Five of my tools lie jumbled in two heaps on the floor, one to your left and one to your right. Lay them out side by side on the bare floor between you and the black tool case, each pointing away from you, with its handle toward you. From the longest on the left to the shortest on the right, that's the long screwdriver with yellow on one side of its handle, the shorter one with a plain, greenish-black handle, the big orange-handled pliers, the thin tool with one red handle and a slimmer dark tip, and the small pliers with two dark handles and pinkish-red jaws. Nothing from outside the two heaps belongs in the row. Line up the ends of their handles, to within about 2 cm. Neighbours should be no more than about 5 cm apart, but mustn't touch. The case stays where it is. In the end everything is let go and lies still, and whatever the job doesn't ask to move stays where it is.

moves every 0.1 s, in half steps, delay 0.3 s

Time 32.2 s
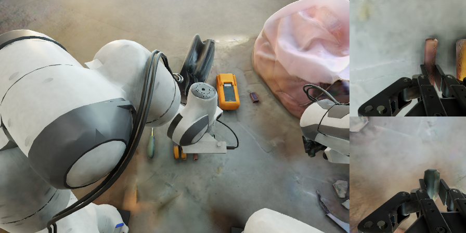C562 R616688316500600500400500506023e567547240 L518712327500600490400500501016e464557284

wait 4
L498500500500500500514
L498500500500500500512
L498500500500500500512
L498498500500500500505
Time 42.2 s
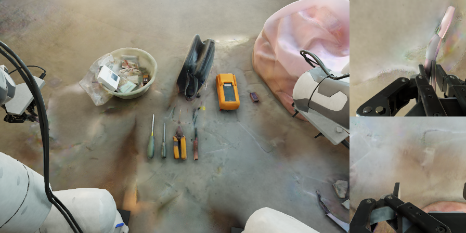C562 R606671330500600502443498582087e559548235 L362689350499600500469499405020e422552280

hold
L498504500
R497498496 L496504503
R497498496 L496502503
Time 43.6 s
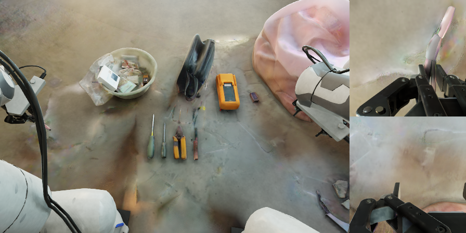C562 R607671331499600500442499582087e560548238 L364688349499600500470499405020e423551276

L633428509503540495490
L659428508503566495490
L672434504503586495490
L672450500503606495490
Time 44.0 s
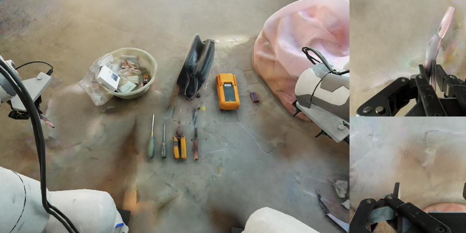C562 R606671331499600500442500582087e560548237 L371684352498600498463497407020e424550272

L665462497503618495490
L655476496501624496490
L649484497501626496490
L647490495499626496490
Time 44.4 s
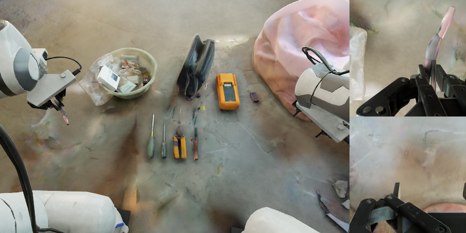C562 R606671330499600500442500582087e560548237 L395675355498600499428498430020e427548260

L645492495500626498490
L644494491500628498490
L644494488500628498490
L643494480500628498490
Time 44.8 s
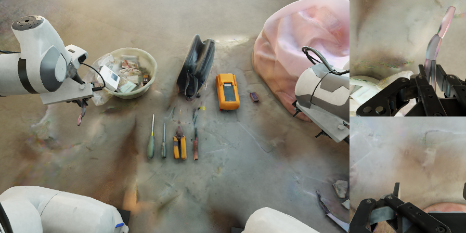C562 R606671330499600500442500582087e560548237 L418674356499600500401499485020e427548254

L642494474497628496490
L641492468497628496490
L640492464497626496490
L639494458497626496490
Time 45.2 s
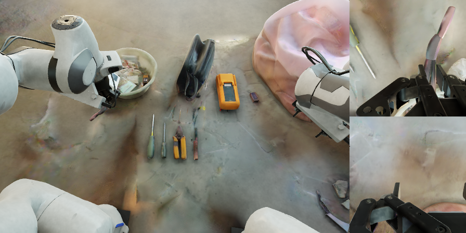C562 R606671331499600500442500582087e560548237 L440674356498600501411498547020e426548254

L641494452497626496490
L640496446495626497490
L637496442495626497490
L635496440495626497490
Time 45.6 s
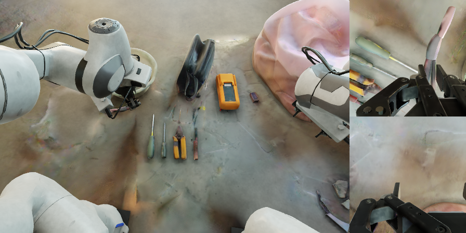C562 R606671331499600500442500582087e560548237 L462673353498600502456498590020e426548255

L635496438493626497490
L635498438493626497490
L637500442494626499490
L643512443494626501490
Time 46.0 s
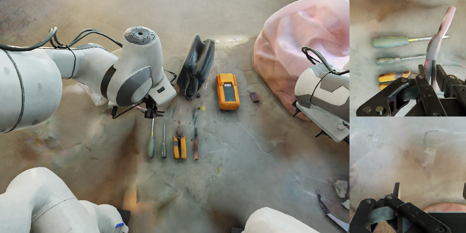C562 R606671331499600500442500582087e560548237 L482673345499600502518498598020e427548257

L647522443494624501490
L650552444494610501490
L648578448496598501490
L626614462496572501490
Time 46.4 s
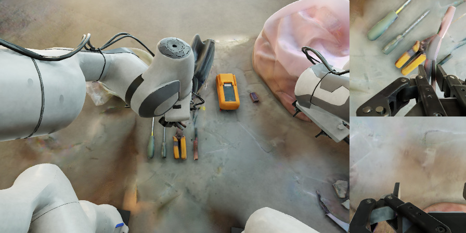C562 R606671331499600500442500582087e560548237 L502672335500600502573498568020e430548260

L605640471496552501490
L571646488496532503490
L546640497496518503490
L527616506496510501490
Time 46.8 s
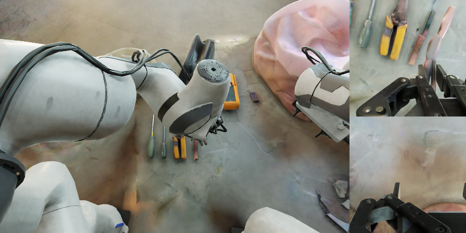C562 R606671331499600500442500582087e560548237 L522682325501600502596499529020e443549266

L520594509496506499490
L516572510496506499490
L513560508497504496490
L511544508
